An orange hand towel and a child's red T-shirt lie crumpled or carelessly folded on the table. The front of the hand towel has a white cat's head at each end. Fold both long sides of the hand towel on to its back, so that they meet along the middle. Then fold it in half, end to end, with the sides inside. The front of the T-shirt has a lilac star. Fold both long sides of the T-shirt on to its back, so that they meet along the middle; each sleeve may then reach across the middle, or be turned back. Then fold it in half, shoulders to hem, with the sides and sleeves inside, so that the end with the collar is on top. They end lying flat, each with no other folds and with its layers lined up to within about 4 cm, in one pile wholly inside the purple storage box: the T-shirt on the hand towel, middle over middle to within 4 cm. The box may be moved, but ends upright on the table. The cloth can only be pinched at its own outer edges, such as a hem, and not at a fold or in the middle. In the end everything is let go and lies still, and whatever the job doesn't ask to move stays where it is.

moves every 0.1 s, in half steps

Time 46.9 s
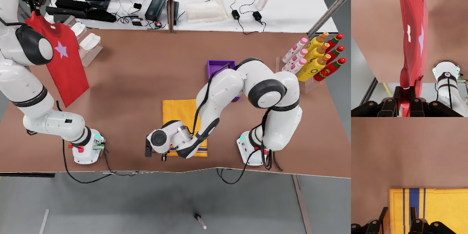C568 R486758295501600500500500600035e573623335 L342633428476586455597517482011e365608356

R510530469477498502500
R504526469479498501500
R502524472480498499500
R501522474480498499500
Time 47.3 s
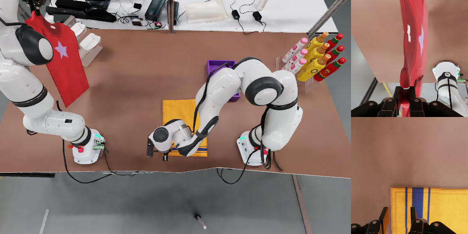C568 R488761294500600495499505600035e572624337 L342633428476586455597517482011e365608356

R501522476479500501500
R500518478481500502500
R500512478484500501500
R501506476487500500500
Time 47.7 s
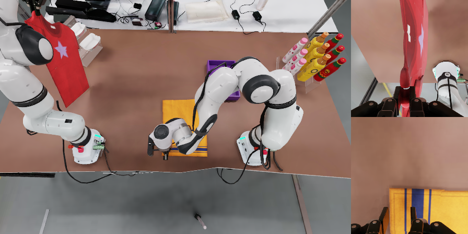C568 R488764295501600491499509600035e572626340 L342633428476586455597517482011e365608356

R499502475488498501500
R497500474488498501500
R497500474490500502500
R498502481491500500500
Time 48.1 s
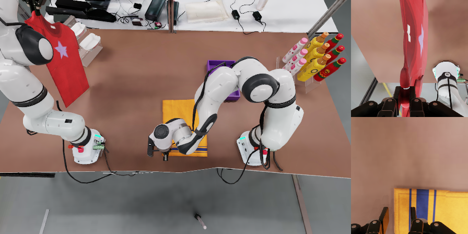C568 R488764293500599489499511599035e572627341 L342633428476586455597517482011e365608356

R499504488493500501500
R500504496
hold
hold
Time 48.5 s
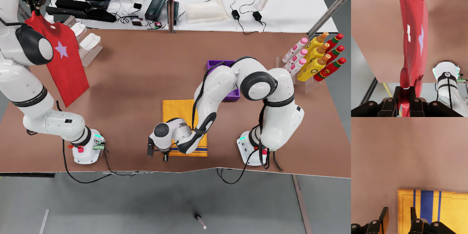C568 R488765291500599485499515599035e571629343 L342633428476586455597517482011e365608356

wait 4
R500498504
R500506504
R500512504
R500518504
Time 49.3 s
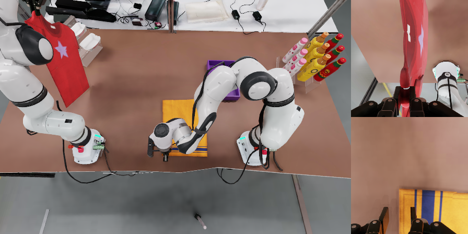C568 R488765291500599485499515599035e571629343 L342633428476586455597517482011e365608356

R500522504
R497528505
R496530503
R495526502
